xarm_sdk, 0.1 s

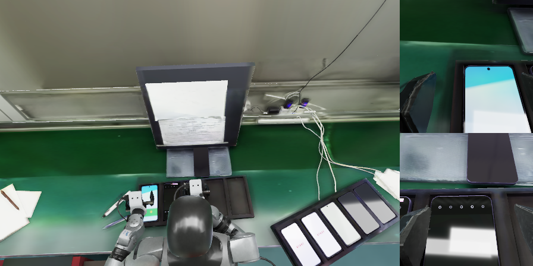R 292 10 53, 83 6 -55, 7 -100 1, 79. L 256 242 75, 91 7 -42, 7 -100 0, 79. Camera -113 -19 1086, 56 1 -83, -1 -100 -2
right.set_servo_cartesian([292.1, 9.7, 53.5, 179.3, -56.3, 4.8])
right.set_gripper_position(842)
left.set_servo_cartesian([256.1, 241.8, 75.4, -179.9, -65.3, 4.2])
left.set_gripper_position(845)

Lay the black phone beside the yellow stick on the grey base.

right.set_servo_cartesian([279.3, 12.9, 49.0, 179.8, -56.0, 4.4])
right.set_gripper_position(850)
left.set_servo_cartesian([256.3, 241.9, 75.7, -179.9, -65.3, 4.2])
left.set_gripper_position(850)
